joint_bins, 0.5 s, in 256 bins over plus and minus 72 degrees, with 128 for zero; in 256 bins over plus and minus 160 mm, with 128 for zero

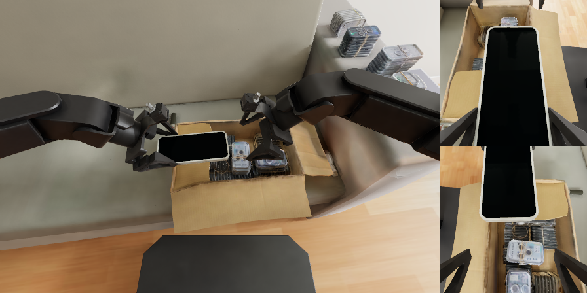R joints -52 38 72 -98 -58 39 47, 470 -43 250, -5 64 -77, 100 9 1, 99. L joints 53 -57 -80 106 55 -32 -29, 446 135 244, 7 -69 -72, -99 -10 0, 79. Torso joints 177. Base. Camera 216 24 644, 51 0 -86, 0 -100 0

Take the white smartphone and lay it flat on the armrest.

131 123 125 127 128 126 128 254 128 128 128 128 128 128 128 98 128 128 128 128
